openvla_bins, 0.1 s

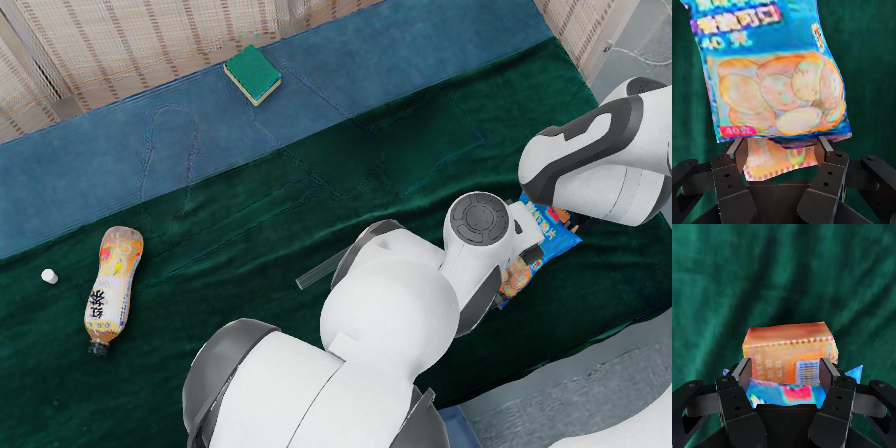R 350 -27 1263, -12 39 91, 59 76 -25, 60. L 219 80 1231, 16 26 95, 45 84 -30, 60. Camera 1252, 0 -33 -94

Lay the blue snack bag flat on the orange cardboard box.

131 126 128 128 128 128 181 126 130 127 128 128 128 180
